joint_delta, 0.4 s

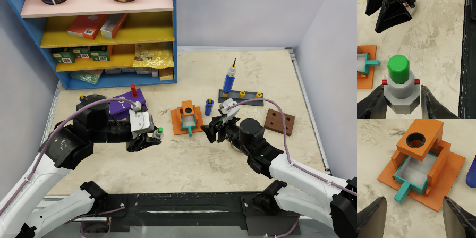R joints 38 57 21 22 -2 3, 260 -91 154, 74 62 -25, 63 -78 -6, 49. L joints -39 47 60 -39 37 22, 140 79 304, 19 -92 -35, -98 -17 -9, 28. Camera -165 22 949, 49 0 -87, -1 -100 0

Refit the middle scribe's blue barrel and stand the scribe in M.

R482682494662624534501 L500500500500500500472
